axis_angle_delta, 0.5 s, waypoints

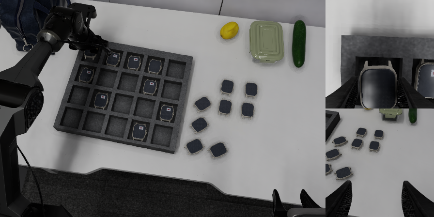R 118 -294 241, 84 8 -54, 12 -99 4, 47. L 513 252 68, 22 -1 -98, -7 -100 0, 38. Camera 16 -40 936, 35 5 -93, 13 -99 0

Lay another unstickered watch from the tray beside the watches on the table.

right position: 0.0 -0.1 0.0; rotation: 0.73 -0.65 -0.23 0.3; gripper: 4.8
left position: 0.2 -0.2 1.1; rotation: -0.08 -1.00 -0.01 1.0; gripper: 2.5
